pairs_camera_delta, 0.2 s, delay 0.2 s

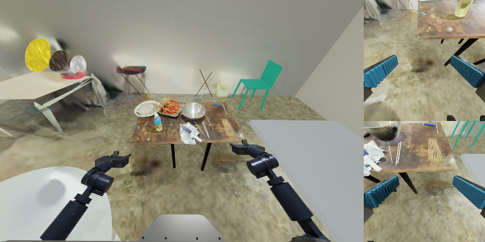R 399 169 832, -2 -4 100, 100 0 2, 92. L -419 242 825, -1 -4 100, 100 2 1, 91. Base. Head 0 43. Camera 826, 0 -73 -68

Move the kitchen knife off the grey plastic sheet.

R: position x=+0 y=+0 z=+0 rotation rx=+0.0 ry=+0.0 rz=-0.2 | L: position x=+28 y=+12 z=-20 rotation rx=-4.4 ry=+4.2 rz=+10.0 grip=-8
